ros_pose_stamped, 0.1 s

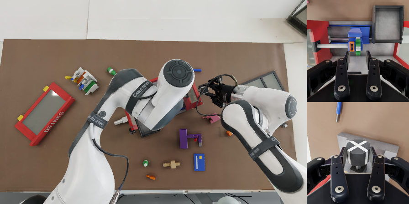R 621 -243 129, 35 40 -85, -83 -28 -48, 44. L 559 -45 191, -3 0 -100, -35 94 1, 35. Camera 451 20 890, 14 -2 -99, 0 -100 2
right_pose: {position: {x: 0.6211, y: -0.2435, z: 0.1287}, orientation: {x: -0.799, y: 0.533, z: -0.036, w: 0.275}}
right_gripper: {position: 0.0438}
left_pose: {position: {x: 0.5590, y: -0.0452, z: 0.1914}, orientation: {x: 0.176, y: -0.984, z: -0.001, w: 0.014}}
left_gripper: {position: 0.0353}

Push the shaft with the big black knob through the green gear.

right_pose: {position: {x: 0.6162, y: -0.2265, z: 0.1277}, orientation: {x: -0.798, y: 0.534, z: -0.036, w: 0.275}}
right_gripper: {position: 0.0037}
left_pose: {position: {x: 0.5590, y: -0.0451, z: 0.1915}, orientation: {x: 0.175, y: -0.984, z: 0.000, w: 0.014}}
left_gripper: {position: 0.0356}
